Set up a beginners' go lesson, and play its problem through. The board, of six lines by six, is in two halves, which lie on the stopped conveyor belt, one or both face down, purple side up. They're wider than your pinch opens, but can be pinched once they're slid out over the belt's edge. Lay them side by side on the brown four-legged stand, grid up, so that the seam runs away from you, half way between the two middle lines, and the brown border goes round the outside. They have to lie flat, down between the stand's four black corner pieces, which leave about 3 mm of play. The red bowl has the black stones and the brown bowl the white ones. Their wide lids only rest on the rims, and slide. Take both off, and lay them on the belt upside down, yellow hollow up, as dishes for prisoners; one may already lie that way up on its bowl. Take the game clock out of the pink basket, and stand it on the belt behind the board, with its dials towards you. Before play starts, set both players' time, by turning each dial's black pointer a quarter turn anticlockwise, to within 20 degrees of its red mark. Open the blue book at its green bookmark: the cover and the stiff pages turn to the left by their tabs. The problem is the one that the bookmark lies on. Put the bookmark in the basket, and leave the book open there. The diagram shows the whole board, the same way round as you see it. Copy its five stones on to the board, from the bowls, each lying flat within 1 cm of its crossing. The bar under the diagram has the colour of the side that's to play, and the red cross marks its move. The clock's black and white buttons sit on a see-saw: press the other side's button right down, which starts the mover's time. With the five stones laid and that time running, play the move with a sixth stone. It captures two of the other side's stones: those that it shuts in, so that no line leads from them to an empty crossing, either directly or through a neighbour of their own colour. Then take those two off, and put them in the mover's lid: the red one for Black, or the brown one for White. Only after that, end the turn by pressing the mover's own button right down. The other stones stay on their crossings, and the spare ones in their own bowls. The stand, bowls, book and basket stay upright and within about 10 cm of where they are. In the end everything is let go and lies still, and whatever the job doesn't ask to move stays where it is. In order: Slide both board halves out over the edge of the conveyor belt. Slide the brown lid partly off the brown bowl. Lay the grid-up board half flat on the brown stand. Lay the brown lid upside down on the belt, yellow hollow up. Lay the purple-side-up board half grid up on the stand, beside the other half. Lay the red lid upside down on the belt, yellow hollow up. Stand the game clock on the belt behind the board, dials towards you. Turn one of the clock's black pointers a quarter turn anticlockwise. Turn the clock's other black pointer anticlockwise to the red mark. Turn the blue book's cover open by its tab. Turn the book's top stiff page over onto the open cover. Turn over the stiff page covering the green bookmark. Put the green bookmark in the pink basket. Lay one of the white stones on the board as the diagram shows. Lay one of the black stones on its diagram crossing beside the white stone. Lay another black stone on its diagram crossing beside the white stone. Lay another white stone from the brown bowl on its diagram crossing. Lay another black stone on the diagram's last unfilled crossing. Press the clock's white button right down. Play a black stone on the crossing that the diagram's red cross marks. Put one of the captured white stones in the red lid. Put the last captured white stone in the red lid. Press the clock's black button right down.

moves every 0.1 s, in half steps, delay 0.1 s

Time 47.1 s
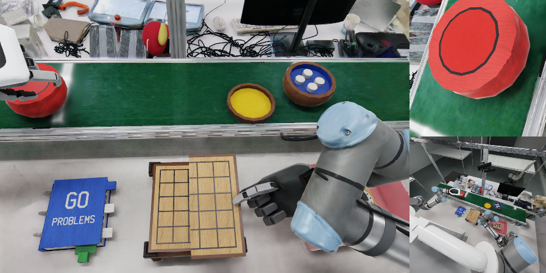C559 R527655300400507502507599512013 L419608347527596509584472547044

R514558547496502491494 L396522623447434512526
R505538538 L397520621446432509521
R497516519 L401520618449432504514
R500506509 L402520614452434503508
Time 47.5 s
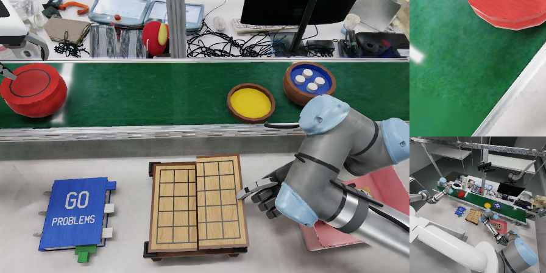C559 R530665307401513503514599509013 L400613369521597485557500582069

L425534588464448500506
L445548564475462501505
L476554530489482499500
L493552514496494500500
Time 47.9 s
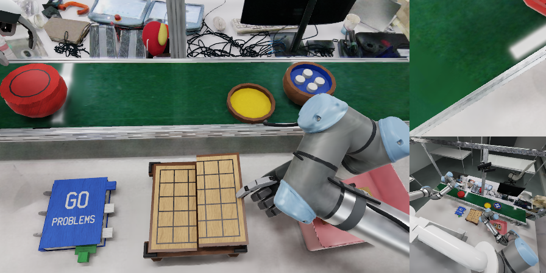C559 R530666308401513503514599509013 L386619384527592472529520594072

L504532502
L500518500
L498506499
L498504499
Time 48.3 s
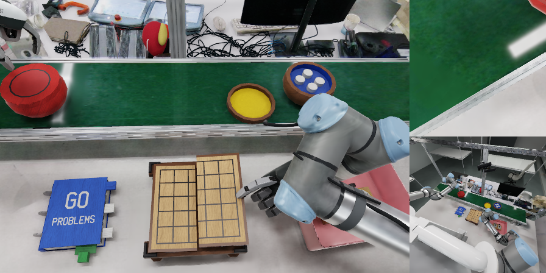C559 R530666308401513503514599509013 L386624385527592472528520594072

L500504500
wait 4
R500508500 L500510500
R500514500 L500522500
R501524498 L500534496
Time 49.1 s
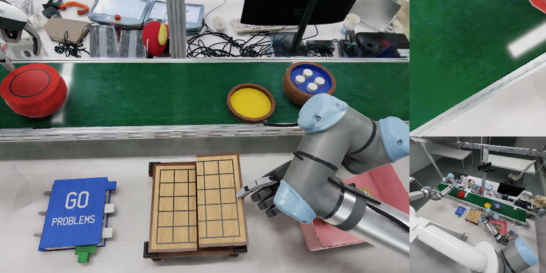C559 R530666308401513503513599509013 L386625385527592472528520594072

R502530496 L499536493
R499530497 L501524485
R498526499 L501510476
R493516496 L502500470
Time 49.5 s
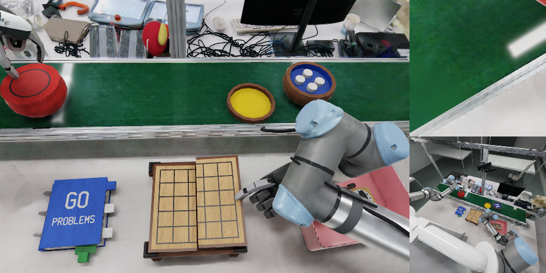C559 R530670308401513503513599509013 L386630383527592472528520594072

R488508496 L501500471
R488506496501500503494 L500500473
R489508499500498504494 L500502473
R495514497499498511494 L501500476
